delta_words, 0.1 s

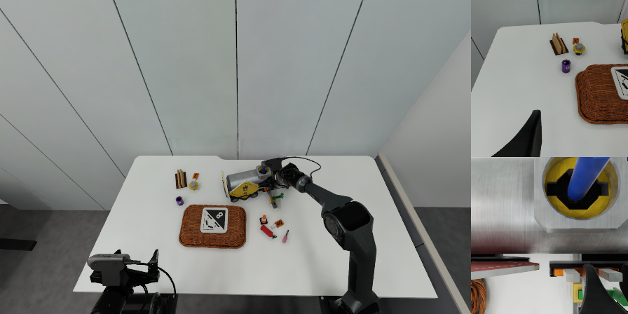R 154 824 520, -10 91 41, 97 0 25, 24. L -290 643 173, -3 52 86, 100 5 1, 100. Camera 955, -1 77 63, 100 2 0

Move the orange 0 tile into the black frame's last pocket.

R right 0 tipaway 0 close 3 L right 0 tipaway 0
